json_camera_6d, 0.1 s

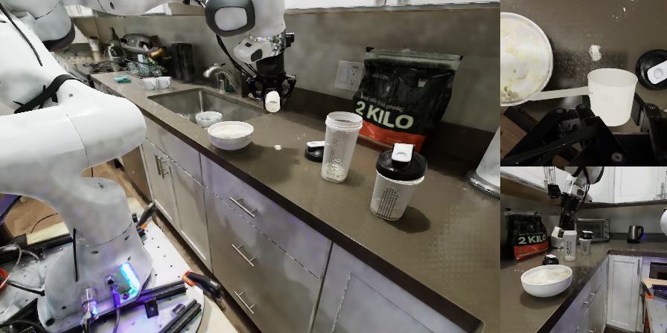R 70 -188 766, 13 65 75, 98 4 -21, 45. Camera 408, 0 -86 -50
{"arm": {"position": [0.070, -0.188, 0.766], "rotation": [0.171, -0.759, 0.628, 0.976, 0.044, -0.213], "gripper": 0.045}}

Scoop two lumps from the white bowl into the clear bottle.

{"arm": {"position": [0.096, -0.187, 0.740], "rotation": [0.058, -0.744, 0.665, 0.997, 0.009, -0.076], "gripper": 0.005}}
